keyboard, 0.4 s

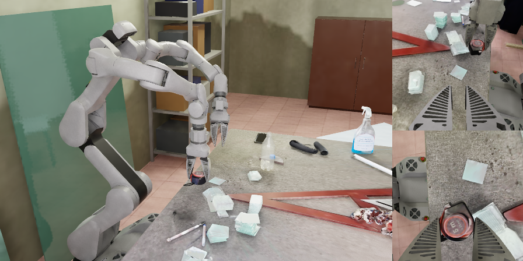R 10 846 1693, 0 100 -1, 94 0 -35, 77. L 114 767 1912, -4 80 -60, -100 1 8, 31. Camera 916, 0 34 94, 100 0 0

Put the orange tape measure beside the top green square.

R> d24 f23 w23 q3 x6
